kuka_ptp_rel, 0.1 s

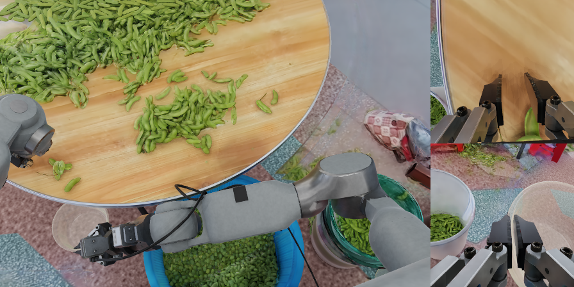R joints -10 82 -61 86 36 -27 -1, 386 334 -63, 25 78 -58, 96 -11 27, 7. L joints 151 41 -105 -80 -155 11 -69, 614 377 12, 27 24 -93, 66 -75 0, 22. Camera 111 80 830, 44 -15 -89, -31 -95 0

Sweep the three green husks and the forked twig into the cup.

R: GRIP(0.0)
L: PTP_REL {A1 -0.05, A2 -0.36, A3 0.01, A4 -2.12, A5 -0.05, A6 -1.59, A7 -0.76}
